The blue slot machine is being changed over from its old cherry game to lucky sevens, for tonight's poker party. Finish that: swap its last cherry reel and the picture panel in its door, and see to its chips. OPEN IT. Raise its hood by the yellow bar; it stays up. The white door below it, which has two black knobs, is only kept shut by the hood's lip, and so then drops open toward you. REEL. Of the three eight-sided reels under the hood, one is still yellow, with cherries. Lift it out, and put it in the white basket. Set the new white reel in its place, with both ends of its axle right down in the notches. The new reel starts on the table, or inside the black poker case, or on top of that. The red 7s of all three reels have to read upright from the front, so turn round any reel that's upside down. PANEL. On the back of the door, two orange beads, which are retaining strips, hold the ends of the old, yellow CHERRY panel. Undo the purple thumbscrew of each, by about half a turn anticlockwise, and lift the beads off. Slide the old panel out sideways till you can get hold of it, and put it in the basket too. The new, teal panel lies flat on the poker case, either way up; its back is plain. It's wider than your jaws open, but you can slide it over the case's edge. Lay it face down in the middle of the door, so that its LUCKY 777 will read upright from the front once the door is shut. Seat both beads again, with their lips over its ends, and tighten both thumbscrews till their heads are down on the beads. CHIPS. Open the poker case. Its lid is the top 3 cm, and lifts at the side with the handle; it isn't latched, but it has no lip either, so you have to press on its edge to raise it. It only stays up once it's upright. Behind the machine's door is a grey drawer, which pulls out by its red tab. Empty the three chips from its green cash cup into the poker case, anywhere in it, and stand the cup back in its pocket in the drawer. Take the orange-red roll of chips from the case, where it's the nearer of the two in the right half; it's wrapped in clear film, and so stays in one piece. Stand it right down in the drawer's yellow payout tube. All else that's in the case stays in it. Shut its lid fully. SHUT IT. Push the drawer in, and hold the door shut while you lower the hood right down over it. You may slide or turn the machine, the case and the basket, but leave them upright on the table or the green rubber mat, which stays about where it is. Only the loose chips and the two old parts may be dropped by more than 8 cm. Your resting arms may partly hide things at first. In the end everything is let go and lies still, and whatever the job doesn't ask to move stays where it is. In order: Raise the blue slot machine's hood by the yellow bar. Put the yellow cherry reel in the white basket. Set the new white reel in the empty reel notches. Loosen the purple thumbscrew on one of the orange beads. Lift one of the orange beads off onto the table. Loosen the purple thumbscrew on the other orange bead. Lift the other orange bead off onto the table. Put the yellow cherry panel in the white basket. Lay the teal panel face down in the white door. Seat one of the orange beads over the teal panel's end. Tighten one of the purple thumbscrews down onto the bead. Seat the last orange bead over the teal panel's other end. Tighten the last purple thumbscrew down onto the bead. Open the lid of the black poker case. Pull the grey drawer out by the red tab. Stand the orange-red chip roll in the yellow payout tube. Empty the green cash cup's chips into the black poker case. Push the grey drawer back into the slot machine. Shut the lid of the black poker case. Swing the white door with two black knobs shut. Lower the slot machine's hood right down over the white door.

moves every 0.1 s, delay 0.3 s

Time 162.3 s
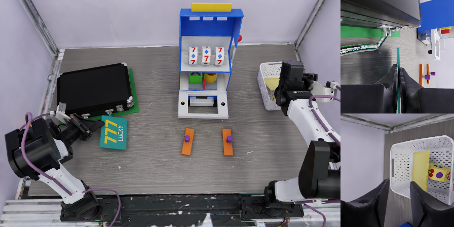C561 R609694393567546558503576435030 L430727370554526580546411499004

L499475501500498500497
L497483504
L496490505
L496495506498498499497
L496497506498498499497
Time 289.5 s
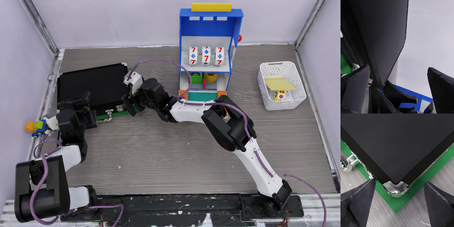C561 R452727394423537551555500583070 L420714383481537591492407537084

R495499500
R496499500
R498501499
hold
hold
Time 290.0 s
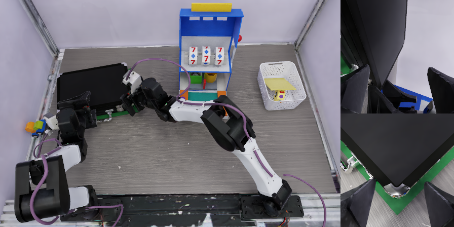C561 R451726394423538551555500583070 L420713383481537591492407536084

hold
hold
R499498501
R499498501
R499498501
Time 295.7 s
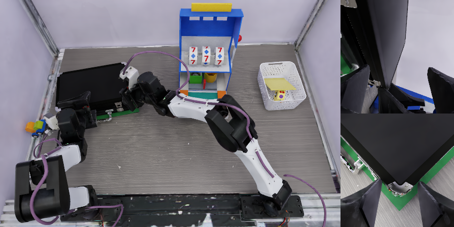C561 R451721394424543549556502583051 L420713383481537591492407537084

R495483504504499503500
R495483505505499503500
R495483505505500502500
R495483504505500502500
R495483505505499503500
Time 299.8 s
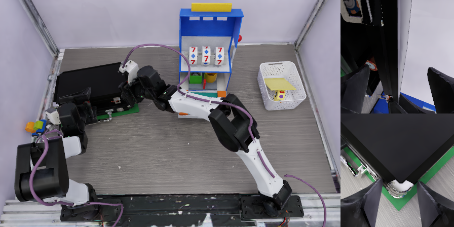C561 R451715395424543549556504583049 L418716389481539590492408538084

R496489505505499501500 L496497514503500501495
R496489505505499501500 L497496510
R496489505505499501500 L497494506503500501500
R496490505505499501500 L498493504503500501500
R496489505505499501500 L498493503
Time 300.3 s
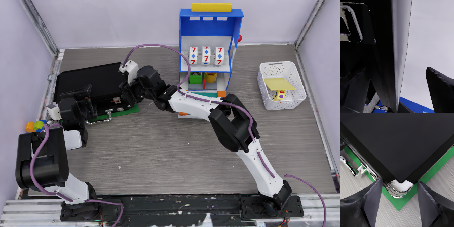C561 R451715395424543549556504583049 L418718394481540590492408539080

R496489505505499501500 L498493503
R496489505505499501500 L498493503
R496489505505499501500 L498494502
R496489505505499501500 L498496502
R496489505505499501500 L499498501
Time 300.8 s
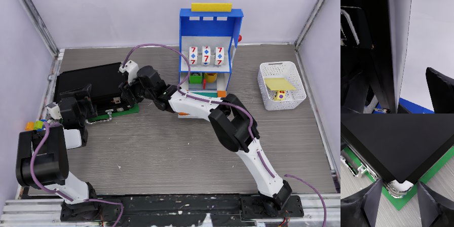C561 R451715395424543549556504583049 L417717395481539590492408538080

R496489505505499501500
R496489505505499501500
R496489505505499501500
R496489505505499501500
R496489505505499501521
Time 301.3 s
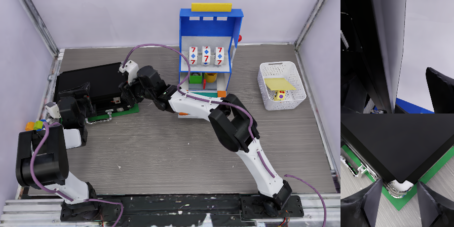C561 R451715395424543549556504583049 L417716396480537591492407536080

R496489505505499501521
R497492504505499501517
R504513497499500495500
R508536493493500490500
R509547491490500488500
R509547491490500488500
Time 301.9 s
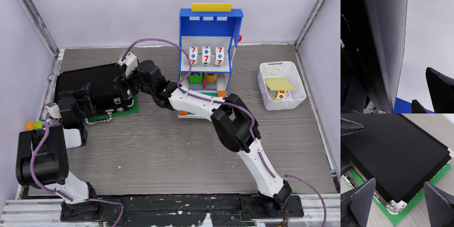C561 R447702399420527553556500583069 L417716396480537591493407536080

R518537486490500489500
R527524481492500490500
R534510476493500492500
R536480476496500496500
R528461482
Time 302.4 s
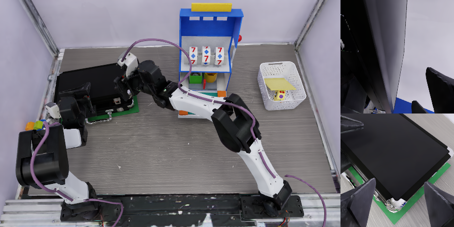C561 R448703398421530553555499583069 L417716396480537591493407536080

R522461486
R516482492
R512503495497500498500
R509514498496500496500
R509513498496500497500
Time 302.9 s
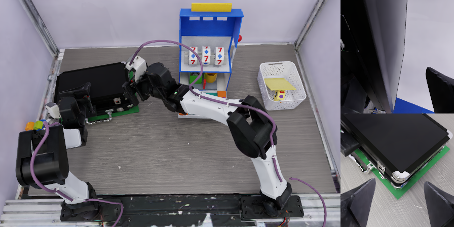C561 R458699390422535552555500583069 L417716396480537591493407536080

R508510499497500497500
R508510499497500497500
R507508499497500498500
R504504499
R502501498
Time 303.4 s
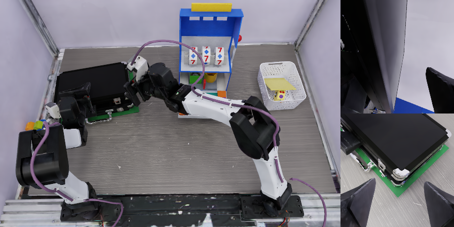C561 R459700389422536552555500583069 L417716396480537591493407536080

R500498498
R499497499
R499496499
R499496499
R499496500
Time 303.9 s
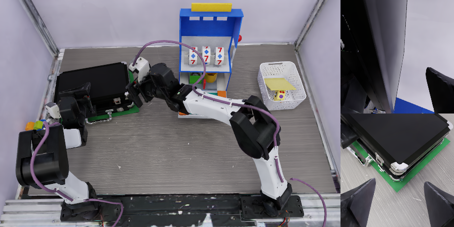C561 R461702389423539551555500583069 L417716396480537591493407536080

R499496500
R499497500
R499498500
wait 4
L500499498493500498494
L500499497485500497494
L500488502481500496488
L498479506480500496489
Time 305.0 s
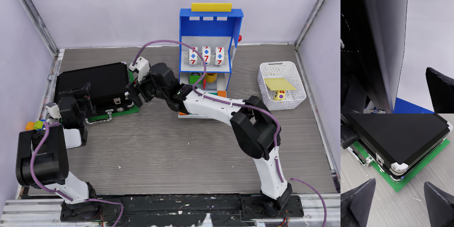C561 R461702389423539551555500584069 L417717395481538591493407537079

L497478511478500495489
L496482512475500495495
L496488513473499494500
L495497514470499494500
L494506515469499494500
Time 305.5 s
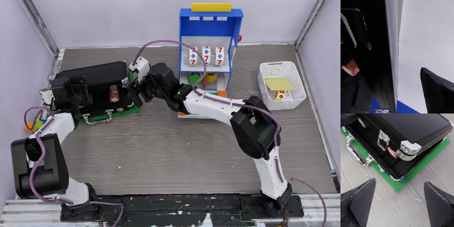C561 R461702389423539551555500584069 L416704401483551584490414550063

L494508516470499494500
L493508518474499495500
L493507520477499495500
L492508520483498496500
L492509521487498497500
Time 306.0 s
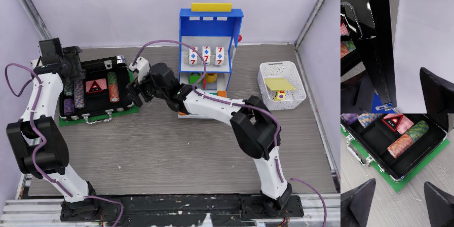C561 R461702389423539551555500584069 L414691413486566574487425565062

L492512519491498498500
L491513521493498499500
L491514523495498499500
L490515525497498500500
L490518526498498500500
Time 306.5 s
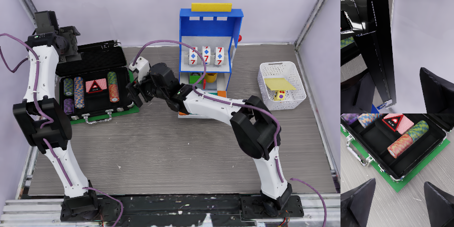C561 R461702389423539551555501583069 L411684428487573567486432572062

L489521527499498500500
L489525527500498500500
L489528527500498500500
L489529523
L489525522500498501500
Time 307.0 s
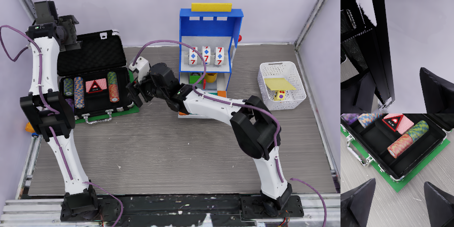C561 R461702389423539551555501583069 L409681440487569571487428568062

L490521515
L492518508
L492516504498498500500
L493515503498498500500
L493516503497498500500
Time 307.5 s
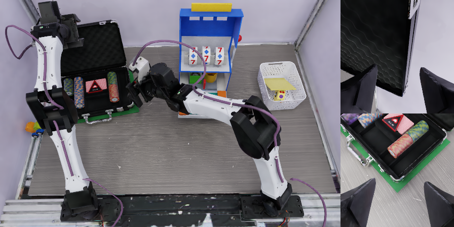C561 R461702389423539551555501583069 L408686447487567573487426566062

L493516502497498500500
L493516502497498500500
L495514500497498500500
L497509500
L500505499
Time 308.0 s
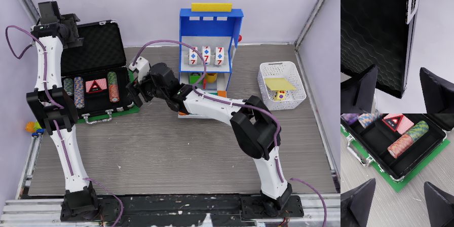C561 R461702389423539551555501583069 L407686448486567573487425565062

L500504499
L500504499
L500504499
L500504499
L500504499
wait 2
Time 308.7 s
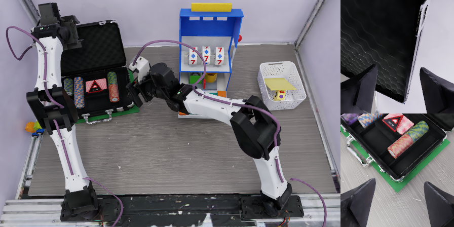C561 R461702389423539551555501583069 L406689448486568572486427566062

L501498500
L501497500
L501497500
R515496501500509500494 L503489491
R530493501499518500494 L505482483
R554489495499528499488 L507475474499502501500
R571488489498534499488 L509469465498504503500
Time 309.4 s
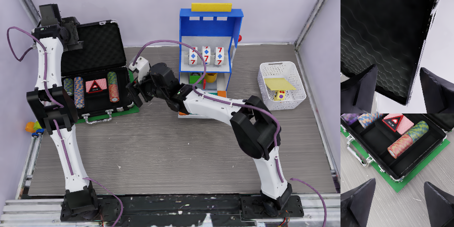C561 R461702389423539551555501583069 L406691448485569571486427567062

R579491488498537499488 L512474465496509507500
R578495488498536499488 L515482466494515512500
R576509495498536499488 L518496469491522517500
R576522501498535498488 L522512469487528521500
R576537509497535497488 L526522468484532524500
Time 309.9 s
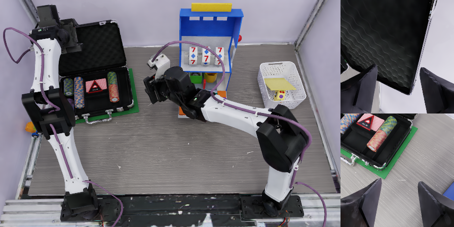C561 R481691387441536573578502562050 L407687441486570570489429569062

R577543516499536498488 L527524467484535525500
R574544520499534498488 L526522468485536525500
R572543521500532498493 L523521468485535524500
R560537517500527498500 L522518468486535524500
R552537513499523498500 L521518469486536524500
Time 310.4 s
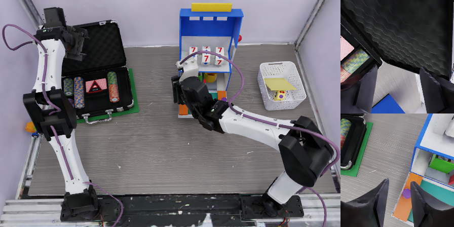C561 R505694388472534590596503529029 L414695433490577563527441577062

R539537507497517496500 L521522468486537523500
R532540503495513495500 L520522469486537522500
R523538499494508494500 L519523469486537521500
R518534497494506494500 L518522470486537521500
R514531496495505494500 L519522472486535520500
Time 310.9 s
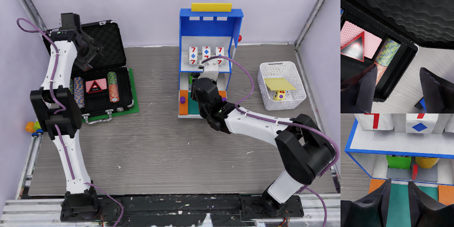C561 R521699395495531595600506504024 L421704425493584554565463567062

R513530496495504494500 L519524474486534519500
R513531496494504493500 L516525478488528515500
R513532495493504493500 L513529481489522512500
R511529496494503493500 L506531483491513507500
R509519496496502495500 L502528488493507504500
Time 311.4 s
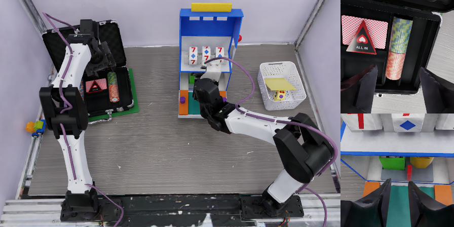C561 R524700396499530595600506499024 L430714417494590544594490534062

R506508498498501497500 L501520493496504502500
R503501499 L501510498498503501500
L501505499
L501504499
L501504497498502501500
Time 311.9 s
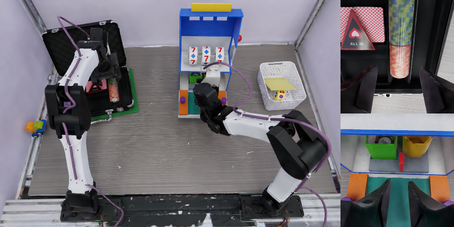C561 R527708395503535594600500496024 L432722412493593537597499522062

L501504497498502501500
L501504497498502501500
L501504497
R499498500 L501504497
R499498500 L501503497
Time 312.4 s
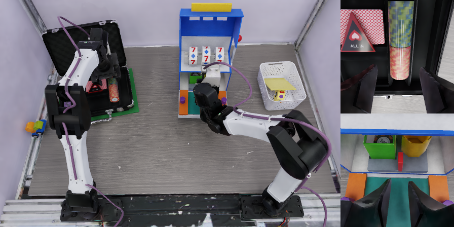C561 R527709395504535594600500496024 L432722413493592538598499521062

R499498500 L501501497
R499498500 L500501498
R499498500
R499498500
R499498500
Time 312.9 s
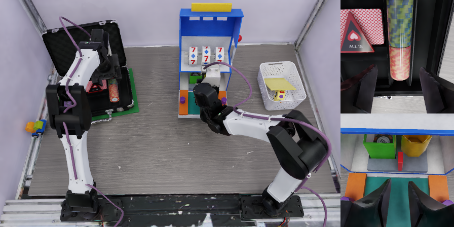C561 R527709395504535593600500496024 L433723412493593537598500520062

R499498500
R498500509
R497502518501498501500
R498505526
R496506533
R494505532502498502500
R492501529502498503500
R491497521503498503500
R492496516503499503500
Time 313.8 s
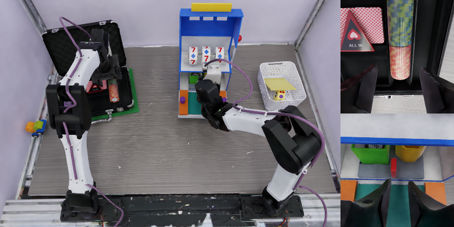C561 R530712399506537593600497495024 L433724412493593536598500520062

R493496510503499503500
R492495509503498503500
R492495509503498503500
R492495509502498503500
R493496507502499502500
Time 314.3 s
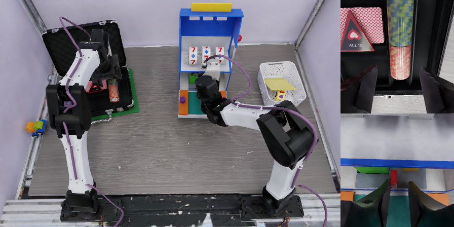C561 R530713404506537593600497495024 L433724412493593536598500520062

R495497505
R498498502
hold
R499500500500500500494
R500500500500500500494
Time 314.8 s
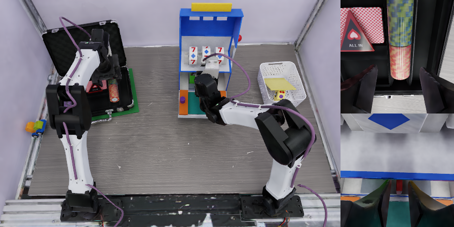C561 R528712406504535594600499496024 L433724412493593536598500520062

R500500500500500500488
R500500500500500500490
R500501500500500500491
R500501500500500500494
R499501499500500500495
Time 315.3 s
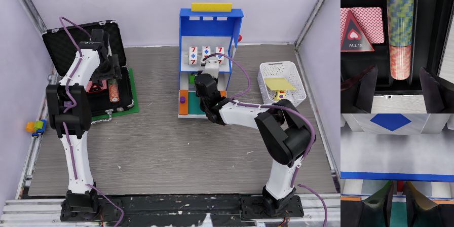C561 R528712406504535594600500496013 L433724412493593536598500520062

R500501499500500500495
R500500500500500500495
R499500489500500501504
R498500478500501501500
R499501467
R501502458
R502502453
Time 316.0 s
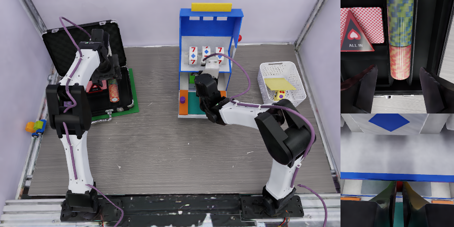C561 R528712406504535594600499496008 L433724412493593536598500520062

R502502453
R502502454
R502502454
R500502459498501500500
R499501464498500500500
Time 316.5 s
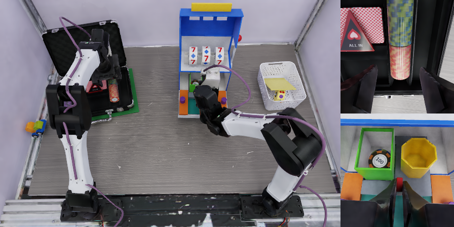C561 R527712396504534594600500496008 L433724412493593536598500520062

R499501475
R500501482
R500501487
R500500488
R500500488
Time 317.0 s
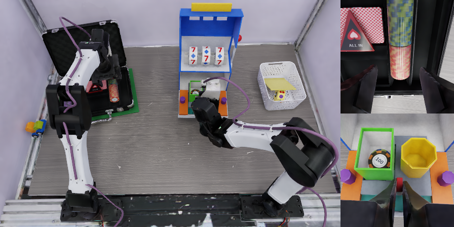C561 R527712384505534594600500495008 L433724412493593536598500520062

R500501488
R500501489
R500500493
R500500497
hold
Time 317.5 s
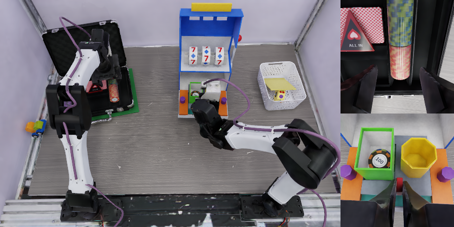C561 R527712382504535594600500495008 L433724412493593536598500520062

hold
R501500500500500500523
R501500500500500500523
R501501500500500500518
R503504501
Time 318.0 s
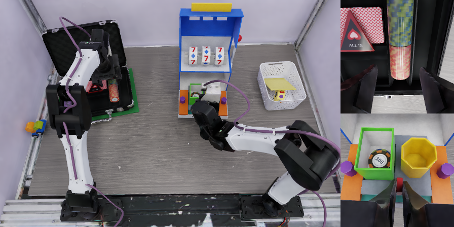C561 R527712381504535594600500496008 L433724412493593536598500520062

R504506502
R503505502
R503505502
R505502490498502498500
R507500479497503497500
R507493470498503497500
R505484465500503498500
